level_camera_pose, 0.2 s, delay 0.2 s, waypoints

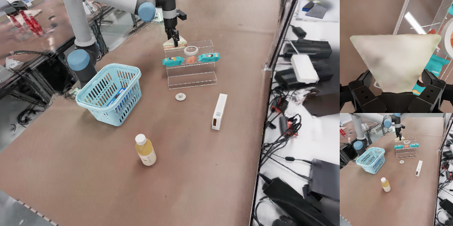R -47 576 1044, 0 100 -1, 42 -1 -91, 85. Camera 759, -9 76 65, 99 11 0
R488644511500600499542499409085

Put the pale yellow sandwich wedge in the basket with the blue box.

R488646511500600500543500410085
